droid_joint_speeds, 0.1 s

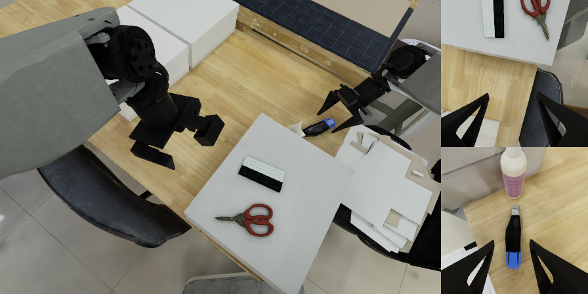R joints -35 -34 45 63 8 12 82, 591 -206 44, -22 54 -81, 93 36 -1, 63. L joints 43 58 -62 -106 -7 12 78, 472 200 170, -15 -26 -95, -87 48 0, 88. Camera 277 169 578, 42 -10 -90, -8 -99 8

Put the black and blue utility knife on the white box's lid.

[0.03, 0.03, 0.03, -0.02, 0.02, 0.00, -0.06, 0.30, 0.00, 0.00, 0.00, 0.00, 0.00, 0.00, 0.00, 0.02]
